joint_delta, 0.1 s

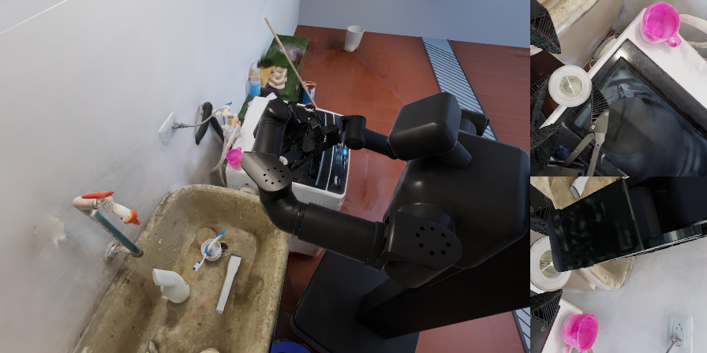R joints 1 -31 9 -122 -20 33 33, 475 -78 221, 57 75 -33, 80 -60 1, 62. L joints -91 11 -87 -76 154 52 74, 461 -85 268, 22 -13 -97, -49 -87 1, 82. Camera 145 520 1018, 33 -51 -79, -83 -55 0

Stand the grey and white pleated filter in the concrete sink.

R500500500500500500500459 L516484490534468512472501
